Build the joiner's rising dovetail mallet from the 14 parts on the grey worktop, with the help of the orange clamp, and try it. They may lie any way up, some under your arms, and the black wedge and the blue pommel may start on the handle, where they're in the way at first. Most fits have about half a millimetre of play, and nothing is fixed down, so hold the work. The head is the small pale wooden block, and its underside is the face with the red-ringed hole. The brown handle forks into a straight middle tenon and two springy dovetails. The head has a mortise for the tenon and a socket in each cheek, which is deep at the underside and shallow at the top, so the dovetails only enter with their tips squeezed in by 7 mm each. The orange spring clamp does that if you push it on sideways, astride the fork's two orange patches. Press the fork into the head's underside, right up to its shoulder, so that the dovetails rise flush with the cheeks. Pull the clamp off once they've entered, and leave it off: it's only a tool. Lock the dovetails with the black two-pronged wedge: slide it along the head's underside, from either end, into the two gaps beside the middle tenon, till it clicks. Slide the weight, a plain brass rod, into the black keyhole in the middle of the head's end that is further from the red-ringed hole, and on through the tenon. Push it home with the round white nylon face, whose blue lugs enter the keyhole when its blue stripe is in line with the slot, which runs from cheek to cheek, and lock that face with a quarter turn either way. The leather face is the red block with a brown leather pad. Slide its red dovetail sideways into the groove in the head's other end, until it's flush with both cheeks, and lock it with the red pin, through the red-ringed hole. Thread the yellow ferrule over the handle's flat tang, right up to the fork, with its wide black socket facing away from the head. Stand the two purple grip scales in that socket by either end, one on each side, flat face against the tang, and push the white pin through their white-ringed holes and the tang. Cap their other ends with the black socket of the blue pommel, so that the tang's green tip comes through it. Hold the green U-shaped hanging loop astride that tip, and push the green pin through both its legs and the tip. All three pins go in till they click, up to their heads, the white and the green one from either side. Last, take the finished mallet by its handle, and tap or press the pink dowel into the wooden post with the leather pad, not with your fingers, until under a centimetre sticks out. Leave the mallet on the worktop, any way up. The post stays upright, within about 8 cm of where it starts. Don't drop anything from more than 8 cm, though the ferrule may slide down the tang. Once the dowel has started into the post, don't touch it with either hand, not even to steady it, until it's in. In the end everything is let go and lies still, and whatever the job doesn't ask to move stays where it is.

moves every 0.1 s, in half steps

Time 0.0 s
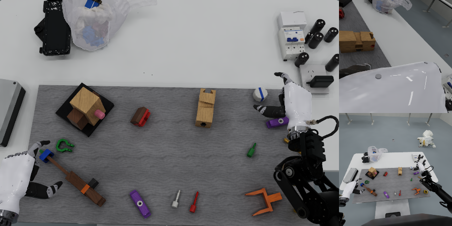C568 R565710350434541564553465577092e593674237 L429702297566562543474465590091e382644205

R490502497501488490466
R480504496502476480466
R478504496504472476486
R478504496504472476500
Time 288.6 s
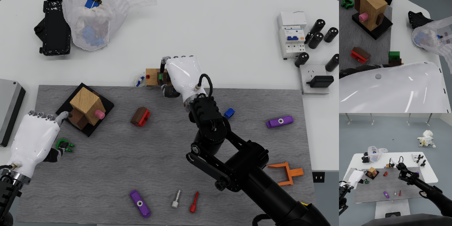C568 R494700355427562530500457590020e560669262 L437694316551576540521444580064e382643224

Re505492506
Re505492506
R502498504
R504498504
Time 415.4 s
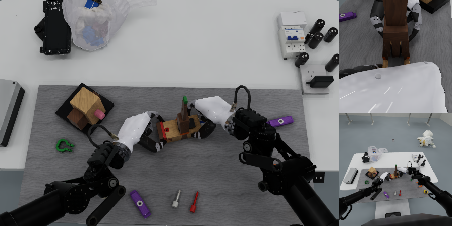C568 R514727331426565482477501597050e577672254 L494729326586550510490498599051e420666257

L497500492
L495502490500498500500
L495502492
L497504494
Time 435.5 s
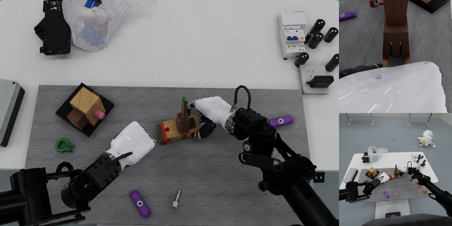C568 R514727331426565482477501597050e577672254 L479719310516599499571489570012e404647261

L507492509485480471491
L509488513487480471491
L511486515489480469491
L513488515489480469491
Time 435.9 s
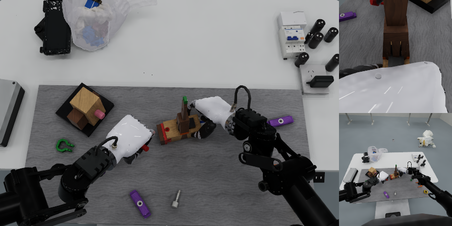C568 R514727331426565482477501597050e577672254 L482716313536593495559482579012e402650258

L513490515487480471491
L515488513487482469491
L517488512487482469491
L517490514487480469491
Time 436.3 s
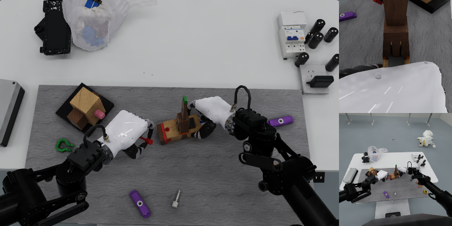C568 R514727331426565482477501597050e577672254 L484714316556582493542478588012e402653255

L519488514487482469491
L519490512487482469491
L517488512489482469491
L519490510487482467491
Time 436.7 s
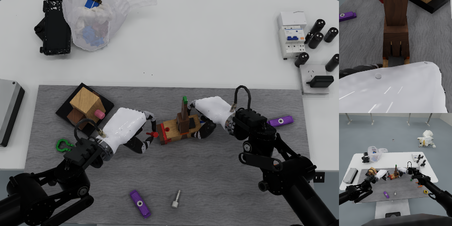C568 R514727331426565482477501597050e577672254 L488710320577564496523479595012e404658252

L519490512487480467491
L519490512487482469491
L521490512487482469491
L519490514487480469491
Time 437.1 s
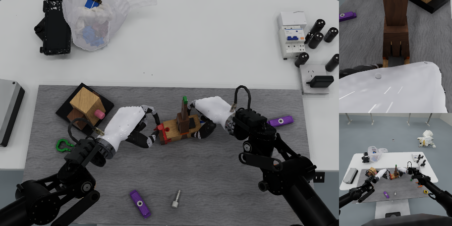C568 R514727331426565482477501597050e577672254 L492708323589545503504485599012e407663250

L521492512487482469491
L521494510487482467491
L521500510487482467491e534538477
L521506510487482469491
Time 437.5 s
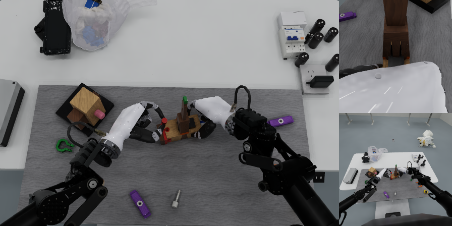C568 R514727331426565482477501597050e577672254 L495706326596524513489494599012e412669247

L516516502490488481491
L510518499495494492491
L504514502
L502510502500498496491
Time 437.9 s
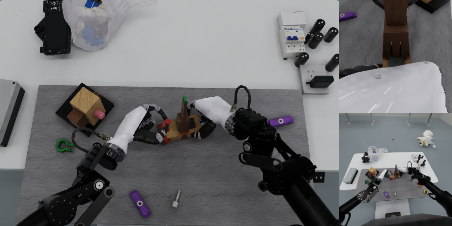C568 R514727331426565482477501597050e577672254 L497710326597519516484498599012e416672245

L502510502
L500512500
L502510500
L502508500498498498491
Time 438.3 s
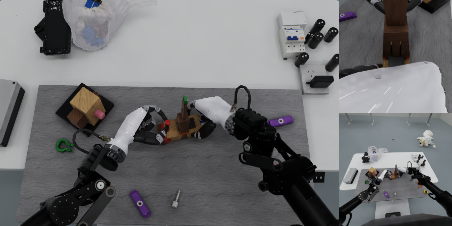C568 R514727331426565482477501597050e577672254 L497712326597518516484498599012e417673244

L502504500
hold
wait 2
L498506500
L498512500
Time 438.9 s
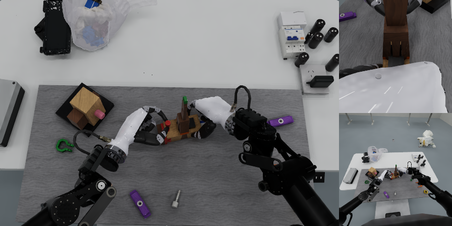C568 R514727331426565482477501597050e577672254 L497713326597518517483499599012e418674244

L498514500502498500491
L500510498
L500510498
L502510498
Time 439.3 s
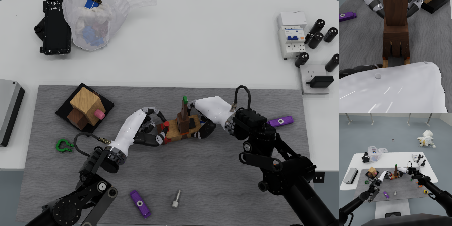C568 R514727331426565482477501597050e577672254 L496715326597517518482498598012e419674244

L502512498
L502510498
L500506498e497494508
Le497494508
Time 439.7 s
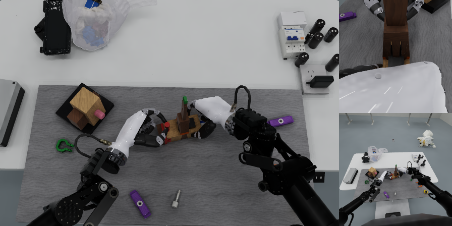C568 R514727331426565482477501597050e577672254 L497716326597517518482498598012e419674244

hold
hold
hold
L500514500
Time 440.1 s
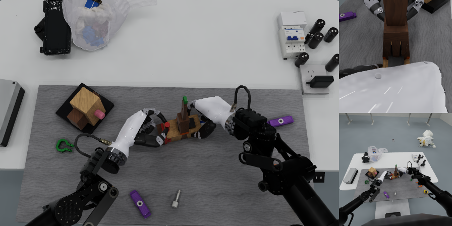C568 R514727331426565482477501597050e577672254 L497716326597517518482498598012e419674244

L500526500
L500534500500500502491
L500534500
L496534498
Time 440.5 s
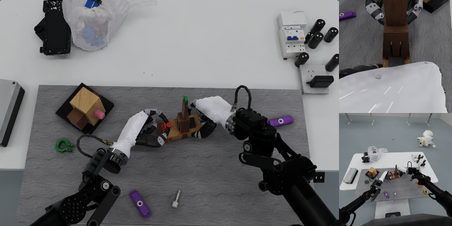C568 R515727331426565483478501598050e577672254 L498718327597515517484494598012e422675245

L491538495493498507491
L489544493493498507491
L487548493491498507491
L487552493491498507491
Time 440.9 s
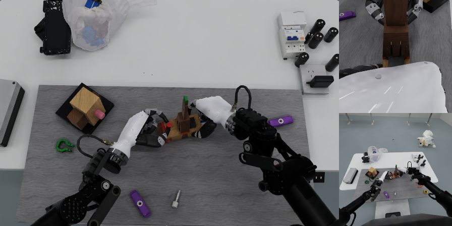C568 R515727331426565483478501598050e577672254 L498718327597515517484494598012e422675245

L487554491491498507491
L487558491489498509491e507498507
L485562489489498509491e509498507
L485564489489498511491
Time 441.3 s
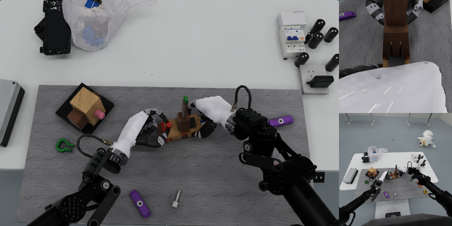C568 R515727331426565483478501598050e577672254 L498718327597515517484494598012e421674246

L485564489489498509491
L485564489489498509491
L485564489489498509491
L485562489489498509491
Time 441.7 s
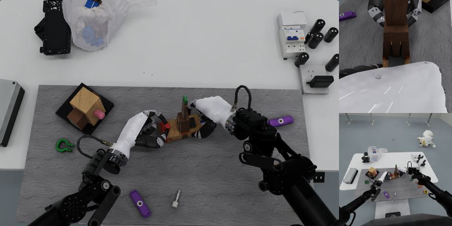C568 R515727331426565482477501597050e577672254 L497722327597517517484495599013e422674246

L489548489491498507491
L500500500500500500491
R502502504 L500500500
L502492500
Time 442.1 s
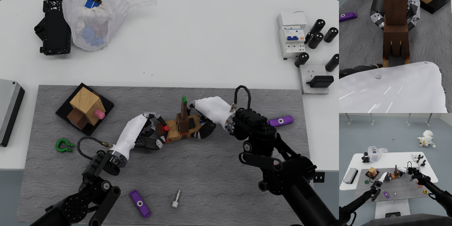C568 R514727331426564482477501597050e577672254 L496724326597518517484496599013e423675246

L502492502
L502494500
R504500502 L502496500
L502496500
L502496500
L502496500
L502496500
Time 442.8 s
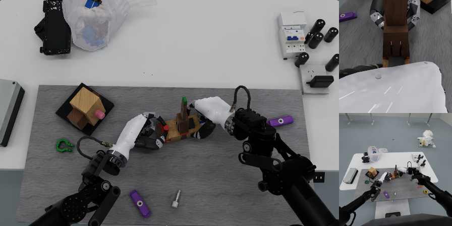C568 R514727331426564482477501597050e577672254 L496723326597518517483497599013e422674246

R502500502500500500519 L502498500500500500514
R502500502500500500519 L502498500500500500511
R502500502500500500515 L502498500500500500508
R498500498498500500505
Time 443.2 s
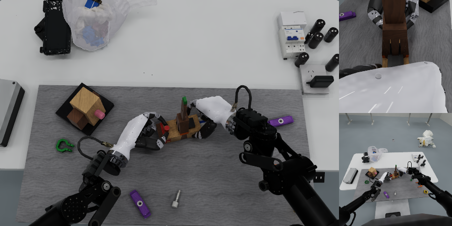C568 R515727331426565483478501598058e577672254 L497723326597518517484496599015e422674246

R496500498
R496500498
R496498498
hold
hold
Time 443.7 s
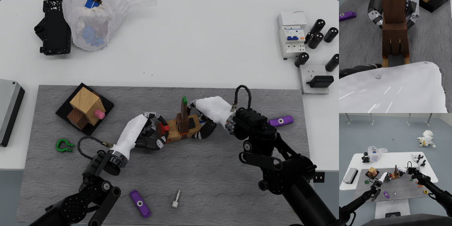C568 R515727331426565482478501598058e578672254 L497723326597518517483496599015e421674246

R508474501 L476488498
R521450506 L451476493
R542446500502502500478 L434472484502498504500
R553454489502506500478 L431472474505498508500
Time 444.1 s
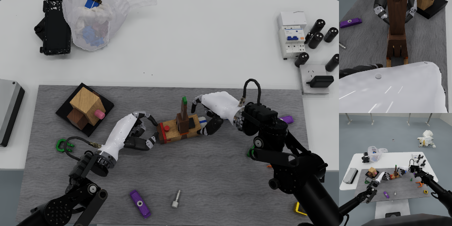C568 R518719331425564482478501597052e581671253 L490718325597518517484495599015e414672244

R543476488502506498491 L452482478503498506500
R544494476502508496500 L454484480507500511500
R553502461500510496500 L452478476513502515500
R562506454500512496500e555498449 L444476477516502517500
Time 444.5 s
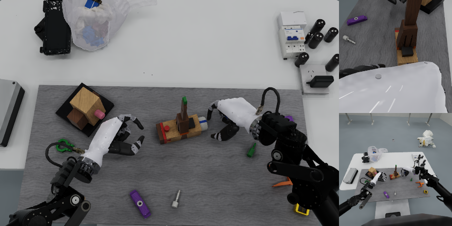C568 R529716325425565488485501599041e590672245 L479712320595525518485485598015e403667239

R560508454500512496500e555492447 L442482481516502519500
R562512452499512494500 L441482487516504519500e463480467
R560512450500512496500 L443484489514504517500e467482467
R560510452500514496500 L444490485512504517500
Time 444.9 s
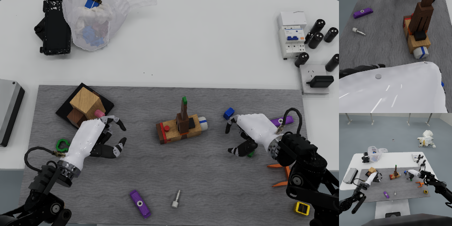C568 R540717316426567495493501600041e600670234 L469708318592535519491473596015e396663234

R560512450500514496500 L445486491514504519500
R556512453500514496500 L443484497514502519500
R558512450499514494500 L443484497514502521500
R558510450499514494500 L443484497514500521500e477480472
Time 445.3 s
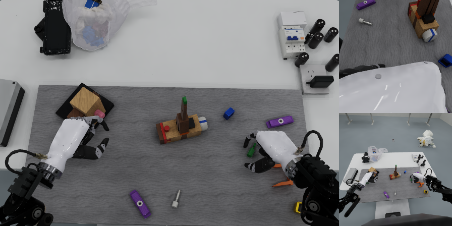C568 R551719306428569502503500600041e606668222 L458704317587545522497461592015e390657231

R558510450499514494500 L444484499512500521500e481484468
R557510448497514494500 L447496491508500521500
R557512448497514494500e529458449 L445494495510498521500
R558512450499514494500e528454451 L444488499510498521500
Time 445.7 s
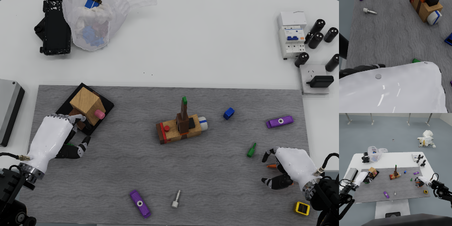C568 R561720298430571508512500599041e611662212 L449701317580554525503454589016e387653227

R557512448497512494500 L446488499510498521500
R555510447497514494500 L444486499510496523500e486480475
R555510449497514494500 L445488497508496521500e487482473
R555510449497514494500 L451496491506498522500
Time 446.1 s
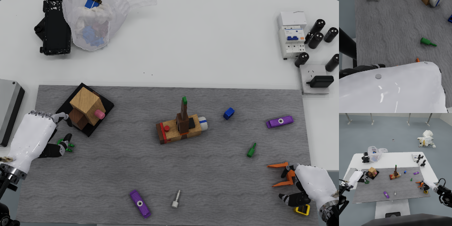C568 R574722287434574516523500597041e614653201 L437698317569565532510448585016e383648223

R552508451497512494500 L453494494506498522500
R542508458498510496500 L458490498506498518500
R533506467498508496500 L466492497505498514500e496492480
R516504480 L482496498503498508500e500504482
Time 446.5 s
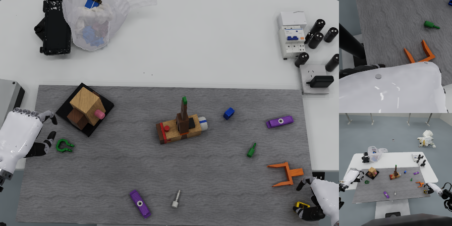C568 R581723280437575519530501595041e616646196 L429695318560571536515445582016e382644220

R515502485500504498500 L487506491499498506500
R519502484500506498500 L484500496503498508500
R518504482 L478496498505498510500
R513502487500502498500 L482498498503500508500
